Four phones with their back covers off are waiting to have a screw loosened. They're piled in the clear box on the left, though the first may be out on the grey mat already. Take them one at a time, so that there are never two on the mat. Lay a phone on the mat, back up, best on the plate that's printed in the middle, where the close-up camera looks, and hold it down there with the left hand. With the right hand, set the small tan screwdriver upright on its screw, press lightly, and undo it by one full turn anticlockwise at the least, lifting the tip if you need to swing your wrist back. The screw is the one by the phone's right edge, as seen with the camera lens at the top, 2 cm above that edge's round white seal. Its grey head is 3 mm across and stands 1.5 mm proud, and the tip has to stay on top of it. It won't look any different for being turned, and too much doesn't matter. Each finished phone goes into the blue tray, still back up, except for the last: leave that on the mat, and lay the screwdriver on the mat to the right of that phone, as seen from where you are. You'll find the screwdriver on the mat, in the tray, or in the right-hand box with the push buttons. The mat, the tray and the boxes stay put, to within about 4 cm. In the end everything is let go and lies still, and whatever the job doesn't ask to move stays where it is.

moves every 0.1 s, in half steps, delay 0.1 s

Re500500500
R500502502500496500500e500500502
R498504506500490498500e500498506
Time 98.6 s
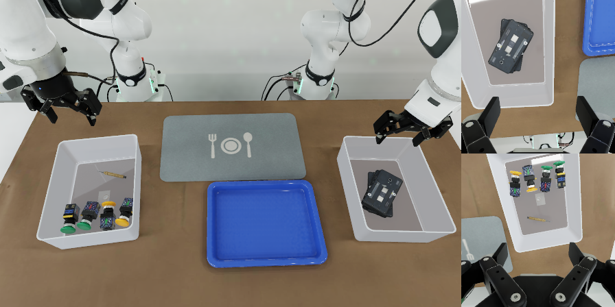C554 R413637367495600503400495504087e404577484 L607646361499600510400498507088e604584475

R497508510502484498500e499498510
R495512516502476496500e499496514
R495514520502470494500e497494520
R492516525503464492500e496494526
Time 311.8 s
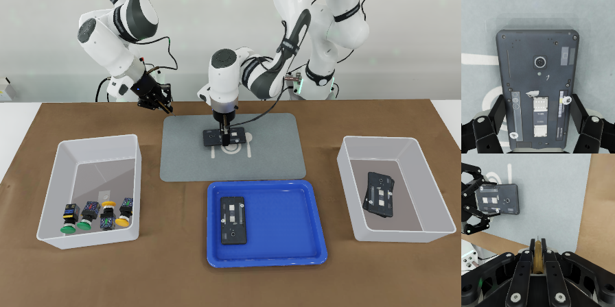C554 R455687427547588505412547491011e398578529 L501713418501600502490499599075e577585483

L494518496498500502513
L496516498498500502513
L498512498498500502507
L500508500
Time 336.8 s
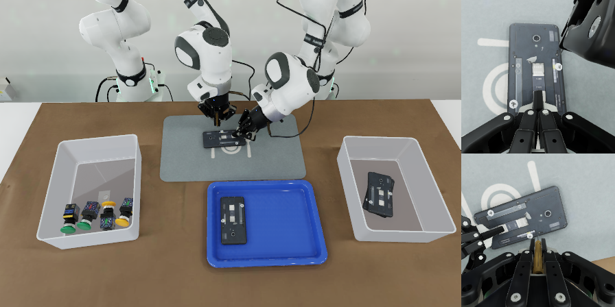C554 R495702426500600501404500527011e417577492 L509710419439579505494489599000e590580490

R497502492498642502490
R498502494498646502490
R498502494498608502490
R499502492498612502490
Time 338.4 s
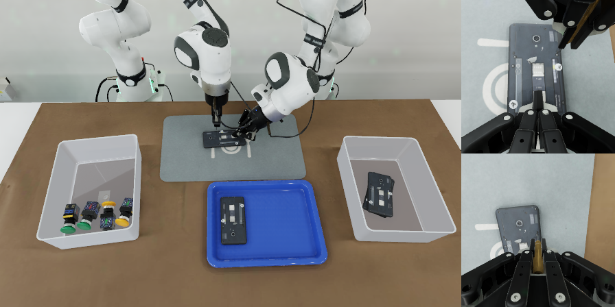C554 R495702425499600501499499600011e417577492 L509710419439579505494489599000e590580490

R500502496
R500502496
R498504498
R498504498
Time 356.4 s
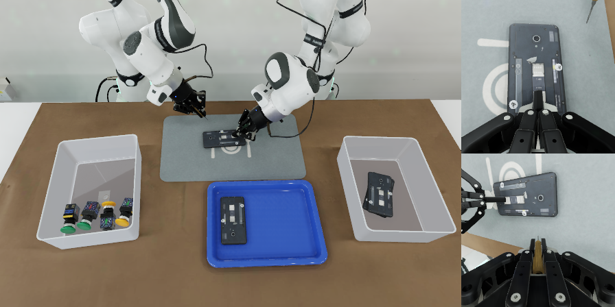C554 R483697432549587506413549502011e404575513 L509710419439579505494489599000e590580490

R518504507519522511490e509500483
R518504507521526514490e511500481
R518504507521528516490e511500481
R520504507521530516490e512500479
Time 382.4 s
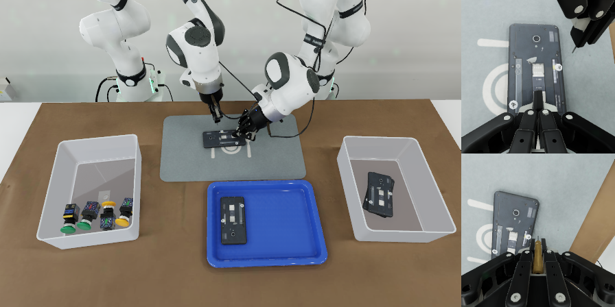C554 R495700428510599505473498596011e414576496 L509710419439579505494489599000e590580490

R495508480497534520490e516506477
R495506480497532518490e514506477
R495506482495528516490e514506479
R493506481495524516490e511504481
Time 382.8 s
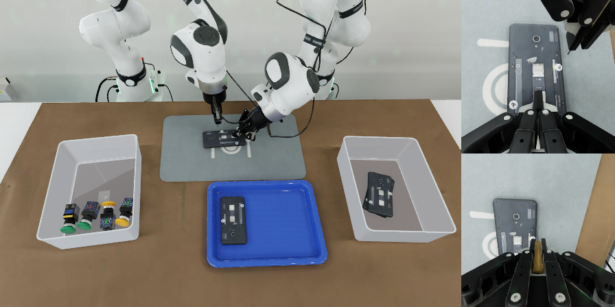C554 R496701427506600504487497599011e415576494 L509710419439579505494489599000e590580490

R493506483495520514490e511504483
R493506485495516514490e509504485
R493504487497512512490e507504486
R493504489497508510490e507504488
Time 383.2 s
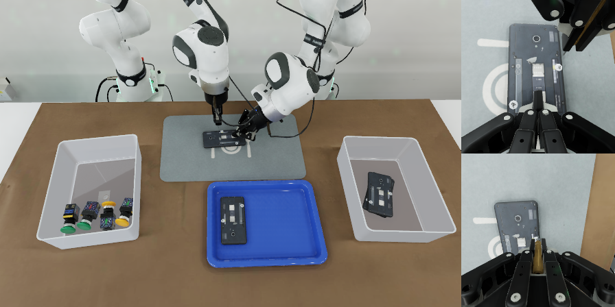C554 R496701425503600502497498600011e416577493 L509710419439579505494489599000e590580490

R491504489497504510490
R491504491497504510490
R489504491497502510490
R493504491497502508490
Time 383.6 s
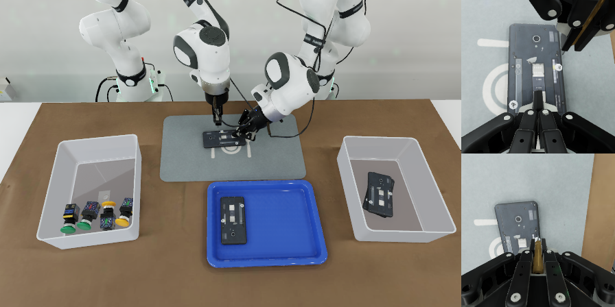C554 R496701425502600502498498600011e416577492 L509710419439579505494489599000e590580490

R494504494
R496502496
hold
hold
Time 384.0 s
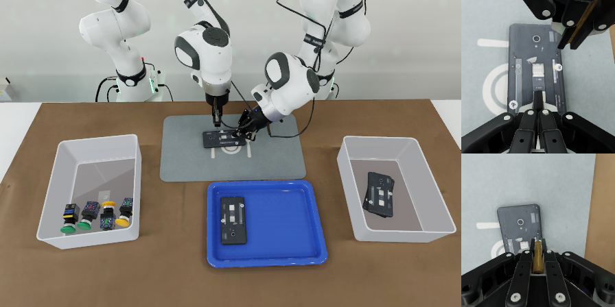C554 R495701424499600501499499600011e417577491 L509710419439579505494489599000e590580490

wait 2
R500502502
R500504502
R500504500
R498506500
R498508500
R500510500
R500508500
R500508500
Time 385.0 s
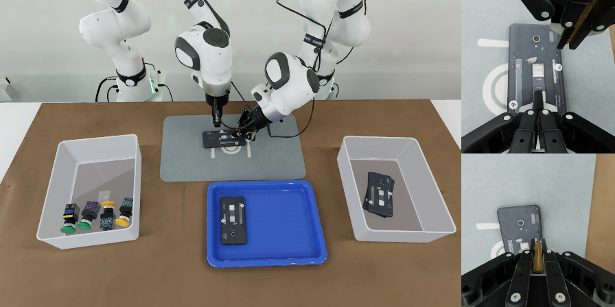C554 R495702424499600501498499600011e417577491 L509710419439579505494489599000e590580490

R500506500
R500504500
hold
hold
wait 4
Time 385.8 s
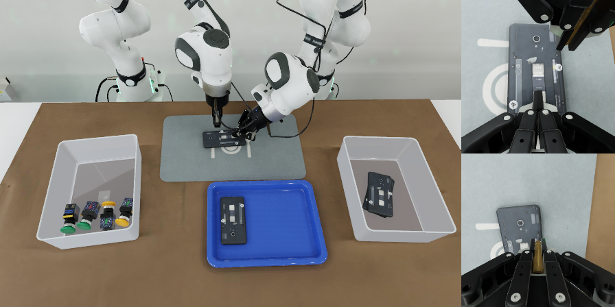C554 R495702424499600501498499600011e417577491 L509710419439579505494489599000e590580490

hold
R498502502
R498502500
hold
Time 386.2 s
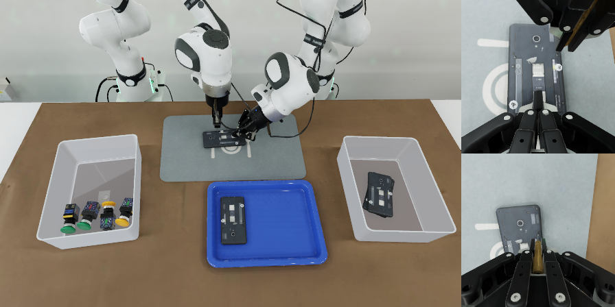C554 R495703424499600501499499600011e417577491 L509710419439579505494489599000e589580490

hold
hold
hold
R500500500
R500502500
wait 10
R500502500 L500506502
L500508500
R500504502 L500508500
R498504502 L500508500
R498504502 L500508500
R496504504 L500508500
R496506504 L500508500
R496506504 L500508500
R496506504 L500508500
R496506504 L500508500
R496506504 L500508500
R496506504 L500508500
R496506504 L500508500
R496506504 L500508500
R496506504 L500508500
R496506504 L500508500
R496506504 L500508500
R496506504 L500508500
R496506504 L500508500
R496506504 L500508500
R496506504 L500508500
R496506506500454498490 L500508500
R495506510500408498490 L500508500
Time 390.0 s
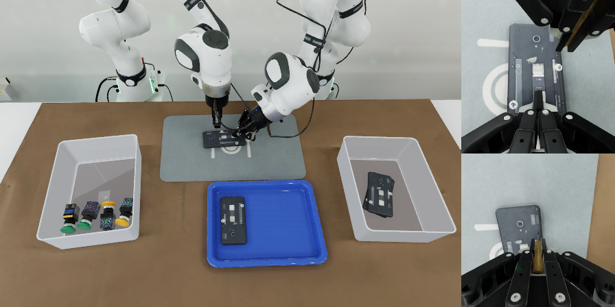C554 R495703424499600501497499600011e417577491 L509710419439579505494489599000e589580490

R495506510500370498490 L500508500
R493506510500352498490 L500508500
R493506508500350498490 L500508500
R493506508500388498490 L500508500
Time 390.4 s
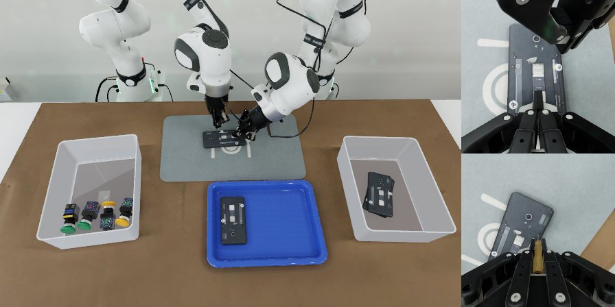C554 R495703425500600500434500575011e417577491 L509710419439579505494489599000e589580490

R493506508500386498490 L500508500
R494506506502376498490 L500508500
R492506505502356500490 L500508500
R492506503502352500490 L500508500
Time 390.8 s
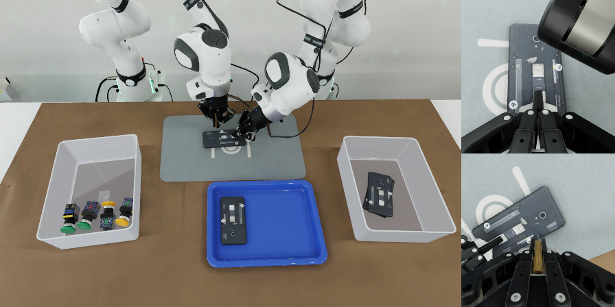C554 R494703425500600500403500523011e417577491 L509710419438579505494489599000e589580490

R494506504502390500490 L500508500
R494506504502388500490 L500508500
R494506504502376500490 L500508500
R494506502502356500490 L500508502
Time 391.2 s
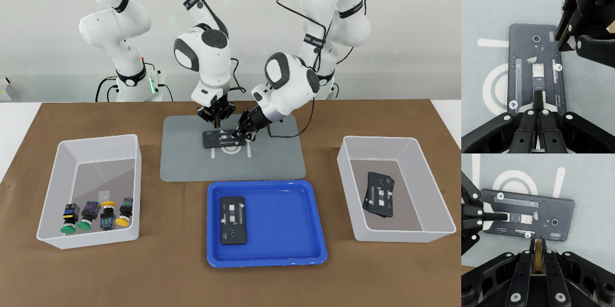C554 R494703425500600500407500462011e417577491 L509710419438579505494489599000e589580490

R494506502502352498490 L500508500
R494506502502390500490 L500508500
R496506502502386500490 L500508500
R496506500502374500490 L500508500
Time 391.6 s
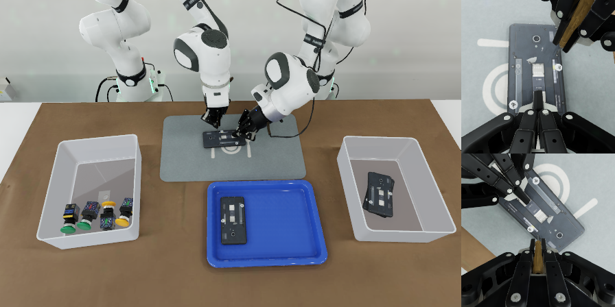C554 R494703425500600501443500418011e417577491 L509710419438579505494489599000e589580490

R496506500502356500490 L500508500
R498506500502346500490 L500508500
R498506500502348500490 L500508500
R498506500502386500490 L500508502
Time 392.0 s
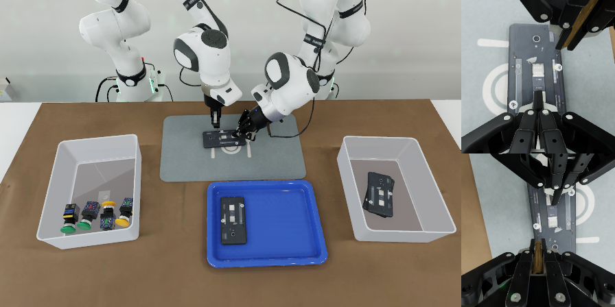C554 R494703424500600501518501402011e417577491 L509710419438579505494489599000e589580490

R498506502502432500490 L500508500
R498506502502466500490 L500508502
R498506502502484500490 L500508500
R498506502502490500490 L500508500
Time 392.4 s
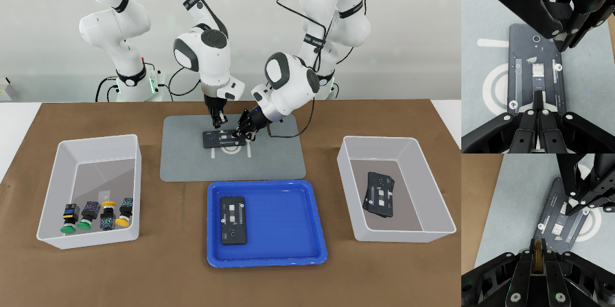C554 R494703424500600501544501410011e417577491 L509710419438579505494489599000e589580490

R498506502502492500490 L500508500
R498506502502494500490 L500508500
R498506502 L500508500
R498506502 L500508500
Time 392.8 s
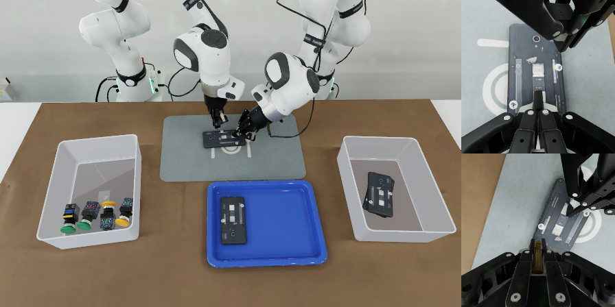C554 R494703424500600501546501411011e417577491 L509710419438579505494489599000e589580490

R498506502 L500508500
R498506502 L500508500
R498506502 L500508500
R498506502 L500508500
R498506502 L500508500
R498502500 L500506502
R500500500 L500502502
R500496500
R500494500
R500492500
R500488500
R500488500
R500488500
R500490500
R500490500
R500490500
R500490500
R500490500
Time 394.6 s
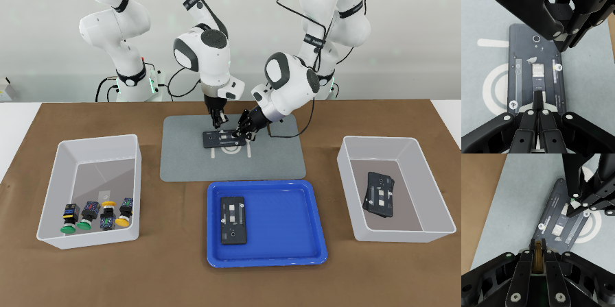C554 R494703424500600501547501412011e417577491 L509710419438579505494489599000e589580490

R502490500
R504490500
R508490501
R508492503
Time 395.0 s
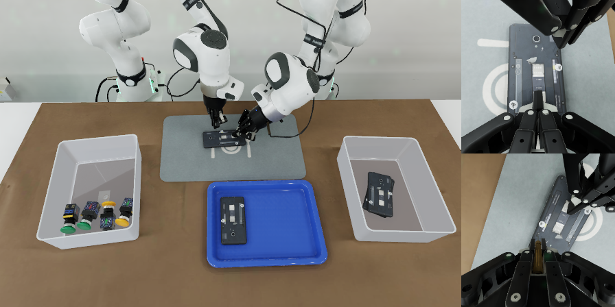C554 R493703424499600501547502412011e417577491 L509710419438579505494489599000e589580490

R506494504
R504496504
R502498504
R500498504
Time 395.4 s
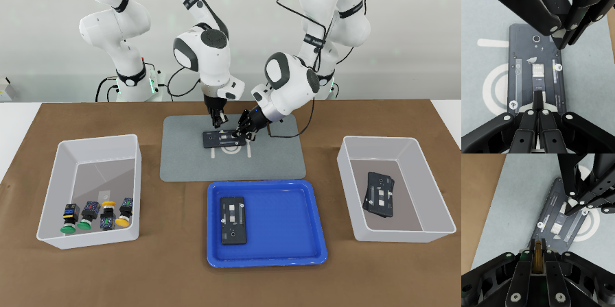C554 R494702423500600502546502411011e417577491 L509710419438579505494489599000e589580490

R500498504
hold
hold
hold
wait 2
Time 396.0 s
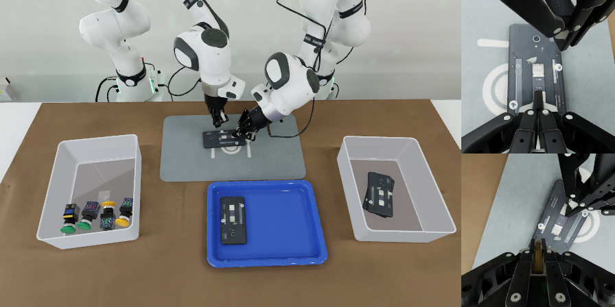C554 R494702424500600502547502412011e416577492 L509710419438579505494489599000e589580490

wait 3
R498476502 L500492502
R498450500 L500482502
R482428501504520496490 L500472502500500500540
R470414500510542495490 L502462500500500500540
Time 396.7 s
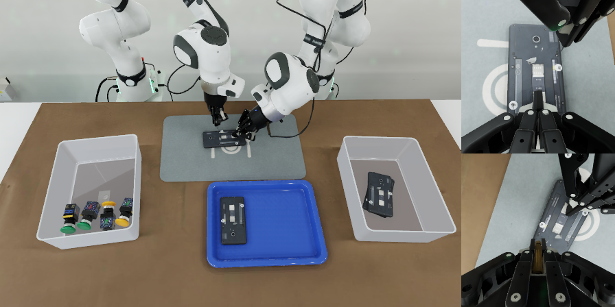C554 R494698425500600503545503411011e415576494 L509710419438579505494489599002e589580490

R452432498515564491490 L496456498499498492540
R438456493517580491490 L494452496497498484540
R432480495519590489490 L482456495494496473540
R428498499521594490490 L473460492488496467540
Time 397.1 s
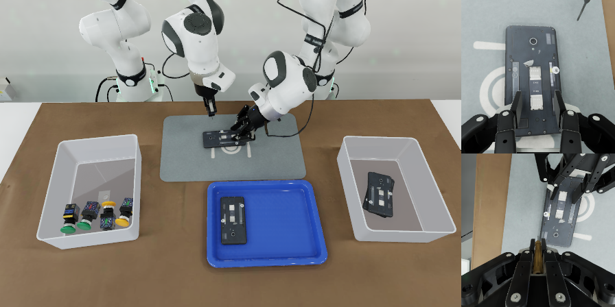C554 R488689425507599510518508402011e410575501 L508709420442581507495488599047e589580490

R426504502523594492490 L467466491487494461534
R426502502523594492490 L463472491485494461520
R425498504523594492490 L461478487485494461508
R425496504523596490490 L459484483485494463500
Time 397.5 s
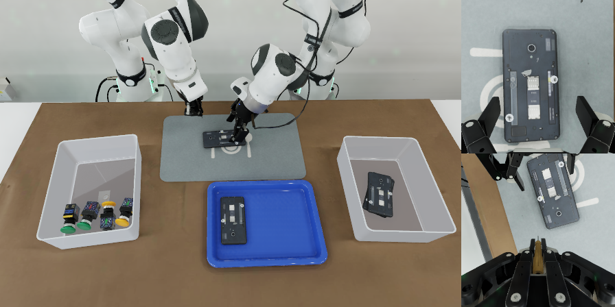C554 R479689426518597516474521406011e406574506 L504708420460592504493492599087e587580491

R425494504523596490490 L467496480488494473500
R425494504523596490490 L475506480491496483500
R425494504523596492490 L489504481495496492500
R425496504521596492490 L499494482494496496500
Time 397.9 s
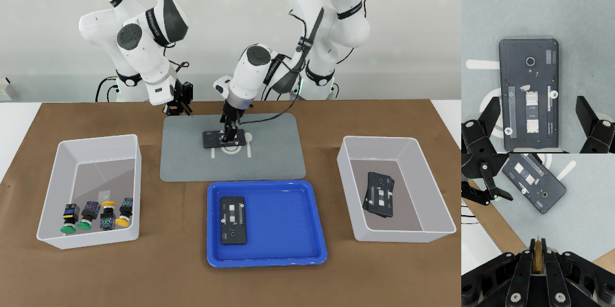C554 R468688427534593517433536436011e402575514 L499711420474596501492497600087e584581489

R428496503521594492490 L501482482494496498500
R428496501519594491490 L501474482492496499500
R438496499515578493490 L501472484492496499500
R448496498510562495490 L501472484492496499500
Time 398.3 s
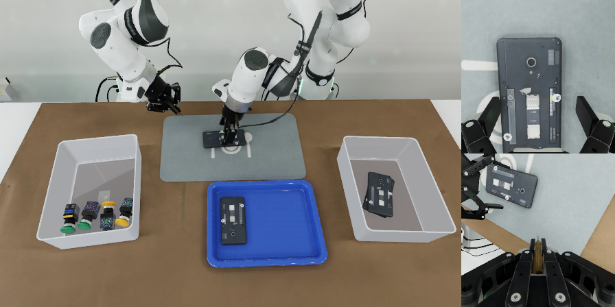C554 R459688428544589511415545475011e399576522 L499712420474597501491497600087e583582487

R466498497506540496490 L501474488492496499500
R480498495502526498490 L500478494
R489500491500516500490 L504484500
R491500489500512502490 L506490504
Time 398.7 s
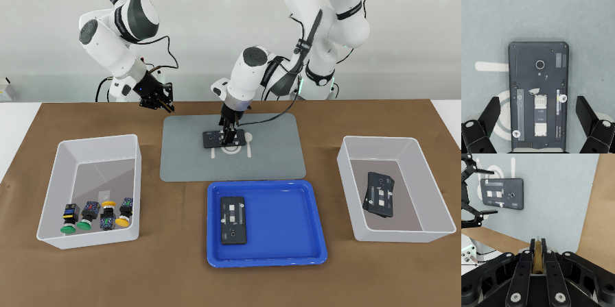C554 R456688429547588507413548488011e397577528 L498709417474597498490500599087e583582488

R491500489500510502490 L508498505
R493500489498508502490 L510504507
R493500491498506502490 L508506507
R494500496 L506504504
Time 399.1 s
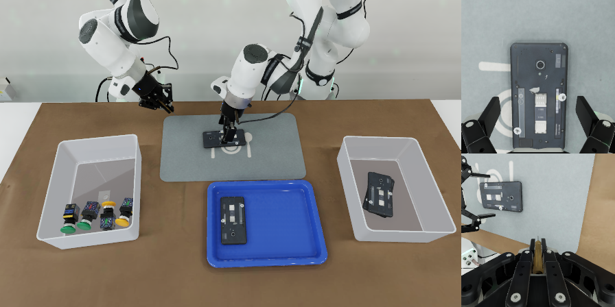C554 R455688428547588505412547490011e397578528 L498708418474597497490500599087e584581489

R496500498
hold
hold
hold
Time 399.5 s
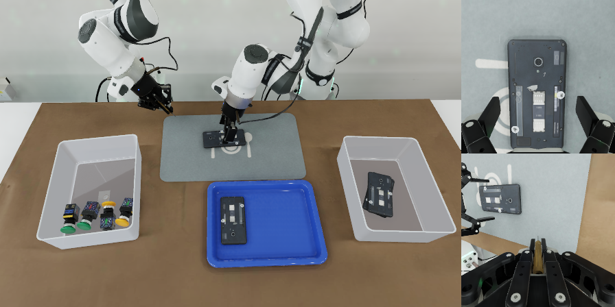C554 R455687427547588504412547491011e397578528 L499708418475597497490500599087e584581489

Le500500498
Le500500498
Le500500498
Le500500498
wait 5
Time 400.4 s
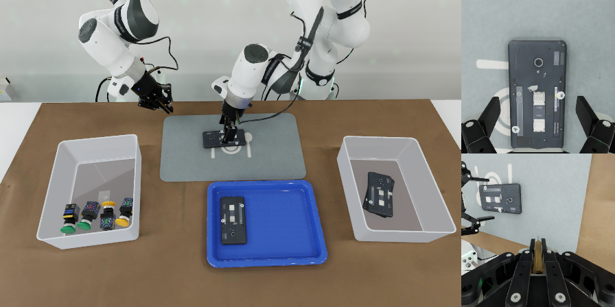C554 R455688427547588505412547491011e397578528 L499708418474597497490500599087e584581489

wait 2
L500508500
L500512500
L500518500
L498524500
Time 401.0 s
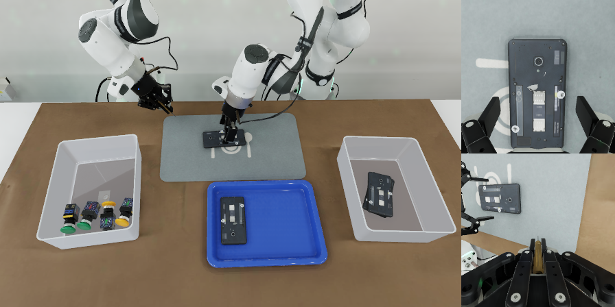C554 R455688427546588505412547491011e397578528 L499709418475597497489500599087e584581489

L496528498
L494530498
L492532495
L492532495
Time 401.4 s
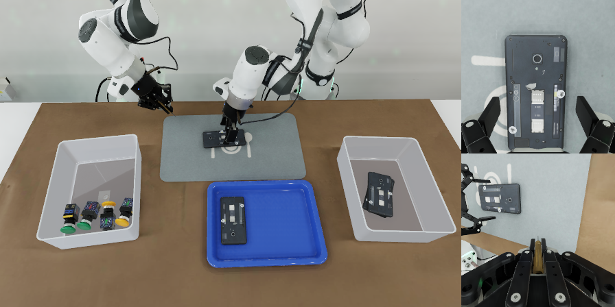C554 R455688427546588505412547491011e397578528 L500711419475597497489501599087e584582488

L492526495
L492520495
L492514495
L492510495
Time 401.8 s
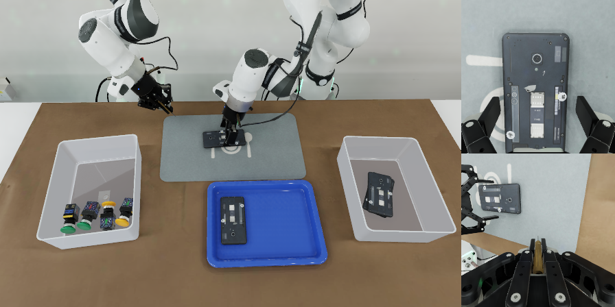C554 R455688427546588505412547491011e397578528 L500713419475597497489500599087e583582487

L492508495
L492506495
L492504495
L492500495
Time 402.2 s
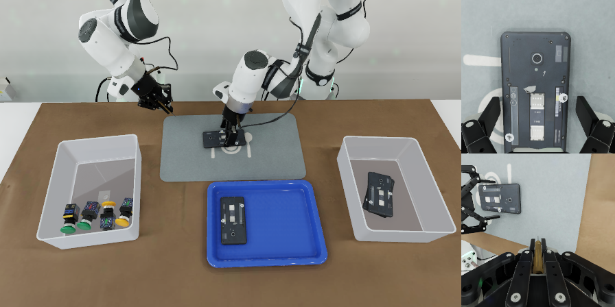C554 R455688427546588505412547491011e397578528 L500715419475597497489500599087e582583486

L492498495
L494498498
hold
hold
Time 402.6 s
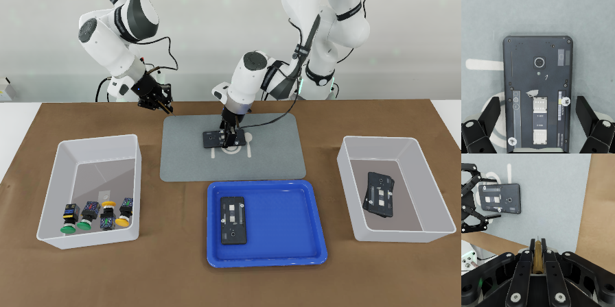C554 R455688427546588505412547491011e397578528 L499715418475597497490501599087e582583486

hold
hold
L502500502502500500460
L502500502502500500460
L502500502502500500460
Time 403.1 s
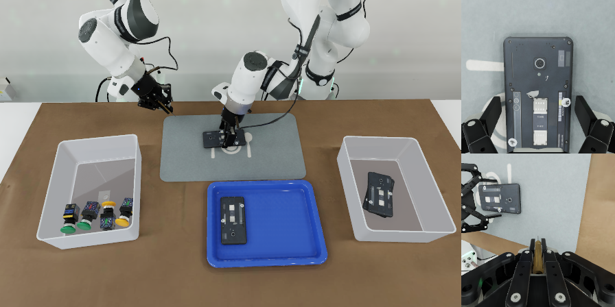C554 R455688427546588505412547491011e397578528 L499715418474597497490500599075e582583486

L502500502502500500460
L502500502502500500460
L502500502500500498460
hold
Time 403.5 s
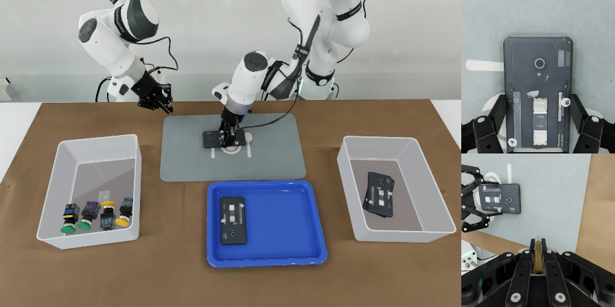C554 R455688427546588505412547491011e397578528 L499714418474597497490500599075e582583486

hold
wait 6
L502474500
L502448500
L509402483500490500490
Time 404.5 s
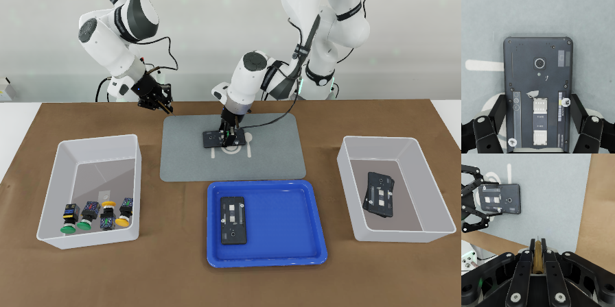C554 R455688427546588505412547491011e397578528 L499714418475597499490499599075e583582487

L515360459498480502490
L537372410496454502490
L556404374496434502490
L568450345496420502490
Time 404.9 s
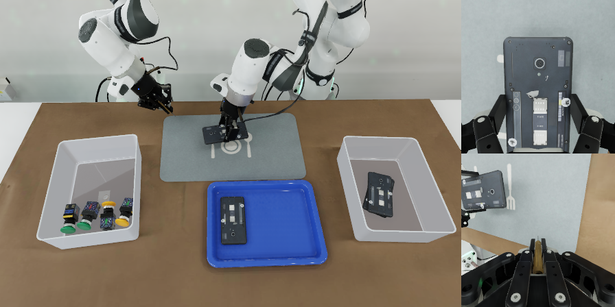C554 R455688427546588505412547491011e397578528 L501700412476597496476499597075e586581490

L571484331498414502490
L565498326498412502490
L555504322498410502490
L550504317498410504490
